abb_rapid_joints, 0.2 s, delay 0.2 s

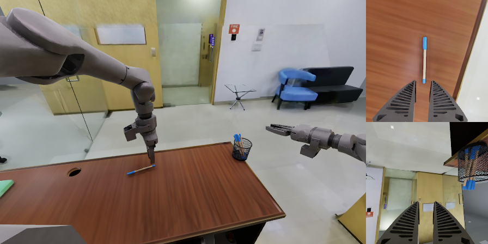R joints 3 -68 -144 -58 -68 -37 -46, 428 -445 171, 83 49 -26, -51 86 0, 34. L joints -24 20 137 -74 103 -50 37, 308 181 59, 0 0 -100, 91 42 0, 36. Base. Camera -237 23 589, 86 0 -50, 0 -100 0
T_ROB_R: MoveAbsJ [2.6,-67.9,-144.3,-58.0,-67.7,-36.8,-46.1], vmax, fine, tool0;
T_ROB_R: g_MoveTo 34.2;
T_ROB_L: MoveAbsJ [-23.8,19.8,136.6,-73.7,103.1,-49.7,37.3], vmax, fine, tool0;
T_ROB_L: g_MoveTo 35.5;
Set_base [0.0,0.0,0.0];

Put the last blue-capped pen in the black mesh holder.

T_ROB_R: g_MoveTo 36.3;
T_ROB_L: MoveAbsJ [-23.8,21.0,137.1,-74.6,103.6,-48.8,36.9], vmax, fine, tool0;
T_ROB_L: g_MoveTo 36.4;
Set_base [-0.1,0.0,0.0];
